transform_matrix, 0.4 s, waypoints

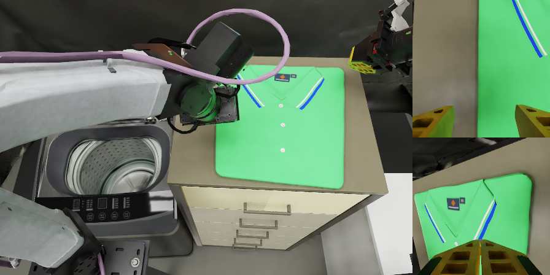R 405 -167 94, 32 52 -79, -12 -80 -58, 0. L 281 125 89, 46 -13 -88, 5 -98 17, 51. Camera -38 103 573, 47 6 -88, 5 -100 -4
right matrix: 0.940 -0.125 0.318 0.405 -0.283 -0.804 0.522 -0.167 0.191 -0.581 -0.791 0.094; gripper: 0.000
left matrix: 0.889 0.049 0.456 0.281 0.121 -0.984 -0.130 0.125 0.442 0.170 -0.881 0.089; gripper: 0.051

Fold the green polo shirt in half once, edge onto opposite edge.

right matrix: 0.935 -0.137 0.327 0.406 -0.298 -0.802 0.517 -0.164 0.192 -0.581 -0.791 0.059
left matrix: 0.921 0.017 0.390 0.287 0.085 -0.984 -0.157 0.114 0.381 0.178 -0.907 0.034; gripper: 0.050
